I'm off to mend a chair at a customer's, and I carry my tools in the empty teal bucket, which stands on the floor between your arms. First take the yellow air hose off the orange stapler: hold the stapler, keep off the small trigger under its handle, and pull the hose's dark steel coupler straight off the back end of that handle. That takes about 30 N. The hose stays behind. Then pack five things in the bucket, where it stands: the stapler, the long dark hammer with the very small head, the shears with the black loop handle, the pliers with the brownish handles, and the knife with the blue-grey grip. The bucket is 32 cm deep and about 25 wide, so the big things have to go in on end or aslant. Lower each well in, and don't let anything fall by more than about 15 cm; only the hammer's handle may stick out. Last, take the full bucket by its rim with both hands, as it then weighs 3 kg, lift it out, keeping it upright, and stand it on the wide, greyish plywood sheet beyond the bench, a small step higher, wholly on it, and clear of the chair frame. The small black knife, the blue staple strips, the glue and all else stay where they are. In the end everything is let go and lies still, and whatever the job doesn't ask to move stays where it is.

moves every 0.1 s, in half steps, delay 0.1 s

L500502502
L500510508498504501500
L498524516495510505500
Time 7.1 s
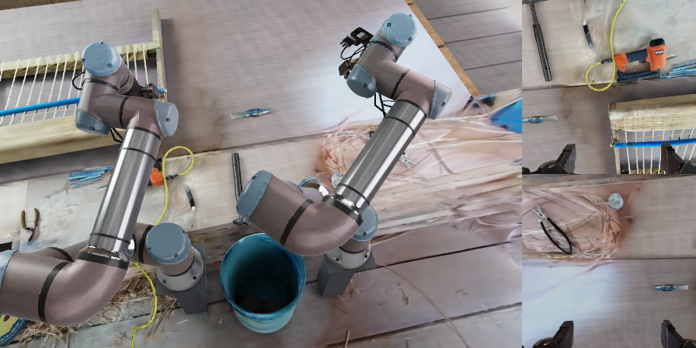C556 R570706484494587550401502484088 L403713462494589545401499490087

L497542526492518508500
L494560538489524512500
L492578546486532515500
L488596553483538516500
L483612558481544518500
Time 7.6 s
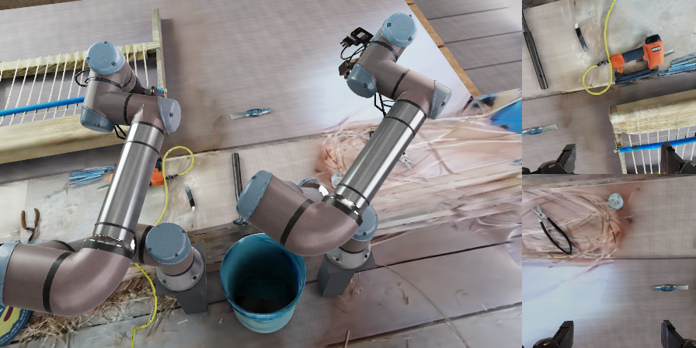C556 R570706484494587550401502484088 L403721467494591541400493501087

L479630559479550517500
L473644557477556519500
L468658554475560516500
L463670546475564516500
L459680539474568514500
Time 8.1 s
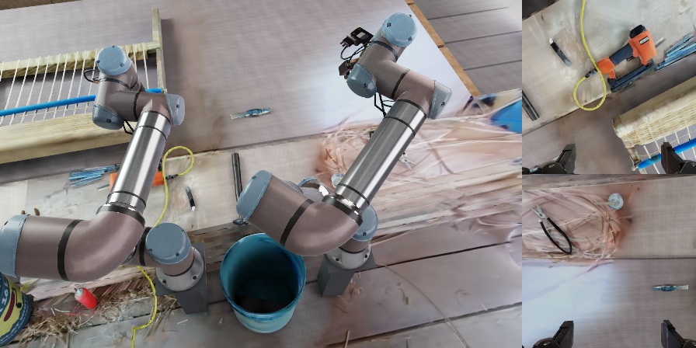C556 R570706484494587550401502484088 L399741476496595532406486530087

L458688528474570512500
L454692517475570510500
L453694505476570506500
L452692494478570505500
L453688482479570503500
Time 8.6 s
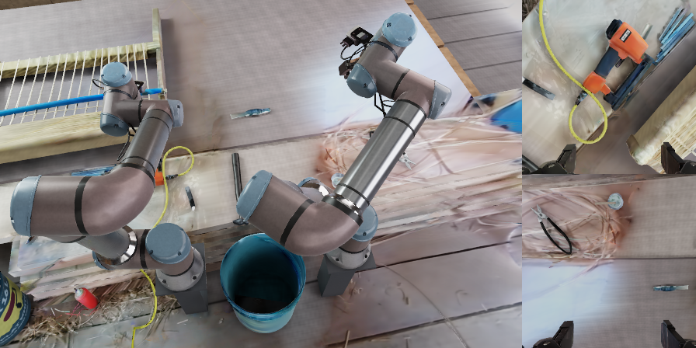C556 R570706484494587550401502484088 L393767479499598521421486560087

L456682472482568499500
L460672465482564497500
L463662458485560496500
L468648455487556495500
L473632454489550495500
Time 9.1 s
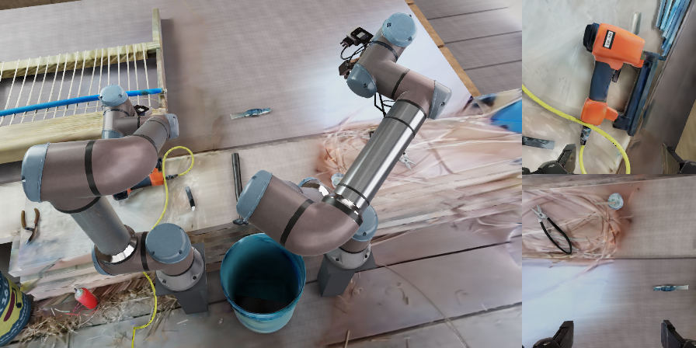C556 R570706484494587550401502484088 L386796475505599510449494586087

L477616455491544494500
L482596458493538494500
L487576464493530494500
L490554473495522497500
L494536482497514497500
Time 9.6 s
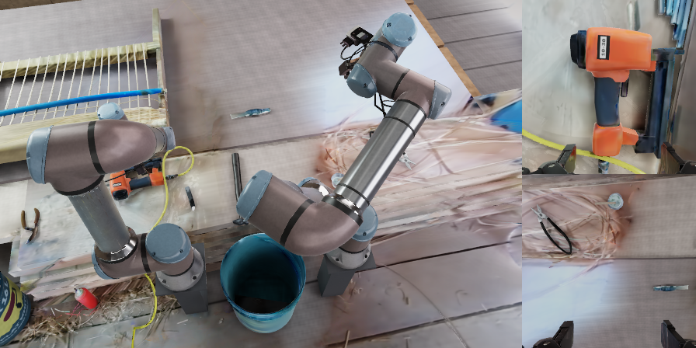C556 R570706484494587550401502484088 L384810469509599505467499594087

L497520489499508498500
L498512493
L499506498
L500504498
hold
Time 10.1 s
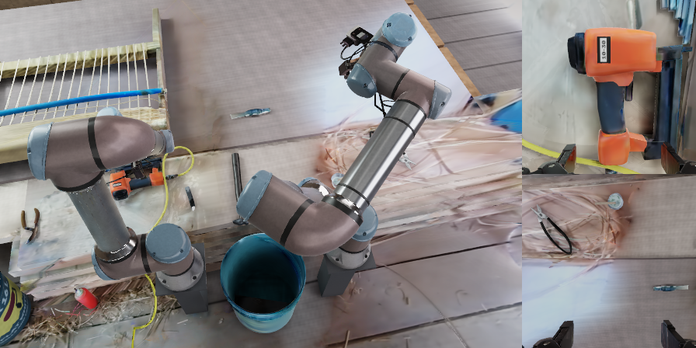C556 R570706484494587550401502484088 L383813468511599503471500596087

hold
R497502505500498500500
R488508524500490500500
R472516551500478500500
R449530584500464500500
R418548617498448500500
R380568645498434500500
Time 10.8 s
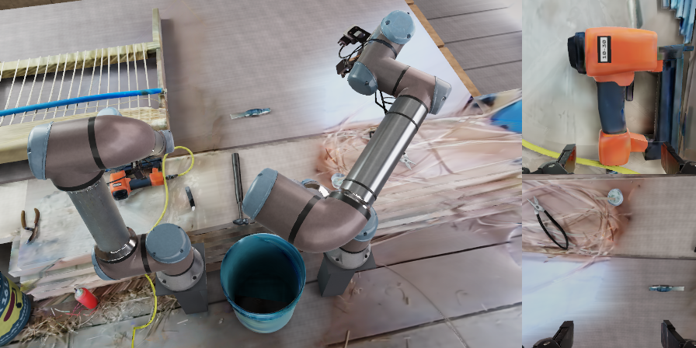C556 R566709491489587549403502474088 L383814467511599503471500596087

R333596666498422500500
R356582632500436500500
R315606634500428500500
R267632628500420502500
R303612598500436502500
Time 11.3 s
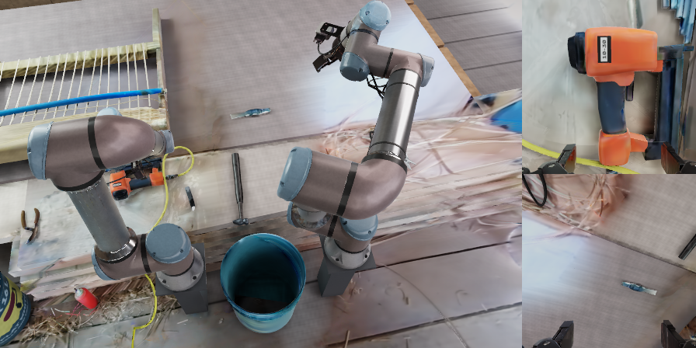C556 R546720511474587542417502445088 L383814467511599503471500596087

R248644588498424501500
R306612557500444500500
R247648542500432500500
R304616524500448500500
R239658503500434500500
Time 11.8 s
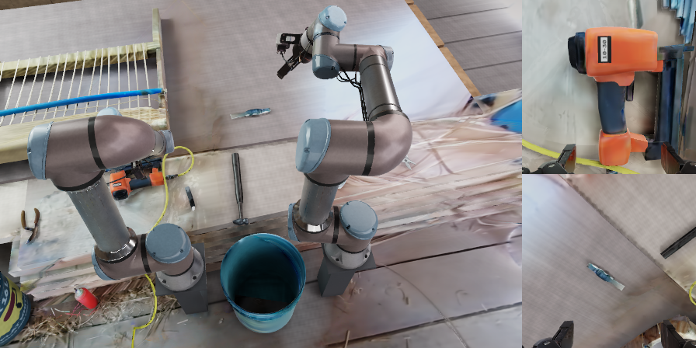C556 R513740523461587530441501419088 L383814467511599503471500596087

R297624493500448500500
R237666463500434500500
R297630464500450500500
R244672426500438502500
R304634435500452502500
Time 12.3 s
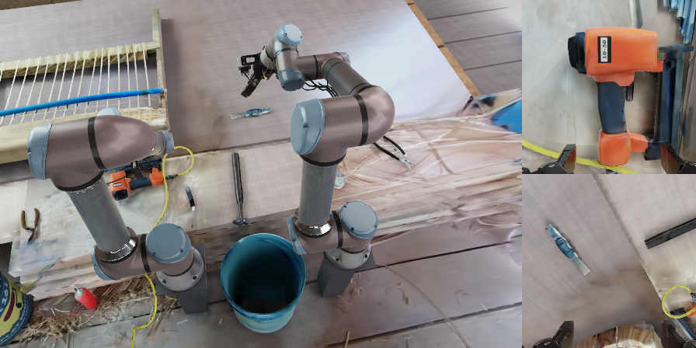C556 R479761522454587516468501405088 L383814467511599503471500596087

R263672393500442502500
R320632412500454502500
R289664371500446500500
R341626397500458500500
R319652360500450500500
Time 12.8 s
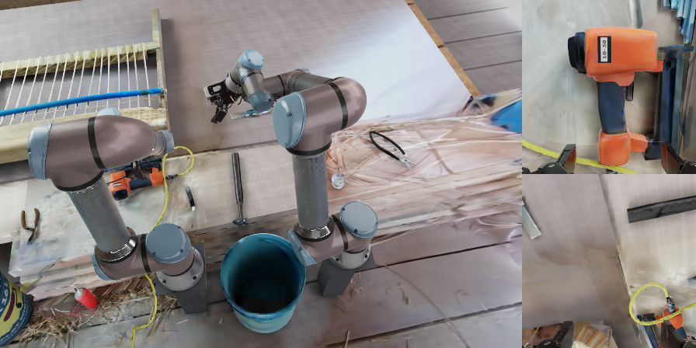C556 R444786507451587502497500400088 L383814467511599503471500596087

R367616389500462500500
R356634362500458502500
R359640348498456501500
R371636345498458501500
R398612368500466502500
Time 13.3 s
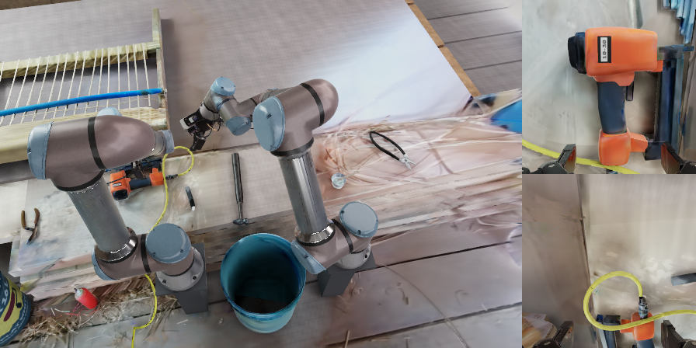C556 R424804489451587492517500401088 L383814467511599503471500596087

R431578408500476500500
R461546444500486500500
R479524470500492500500
R489512485
R494506492
